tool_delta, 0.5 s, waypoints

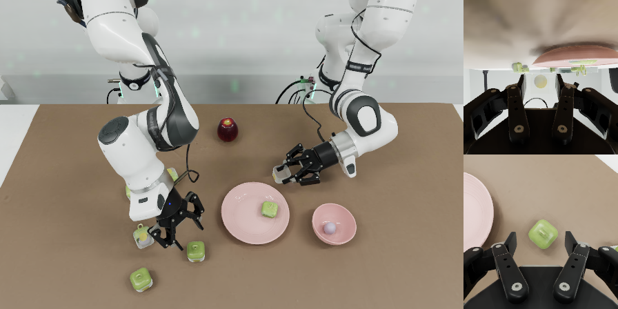R -86 778 312, 39 87 -28, -68 7 -73, 68. L 175 815 527, -88 39 -26, 27 -2 -96, 45. Camera 880, 2 81 59, 100 -2 0

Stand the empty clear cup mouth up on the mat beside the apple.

R482609485483499518501 L481420549526500508475
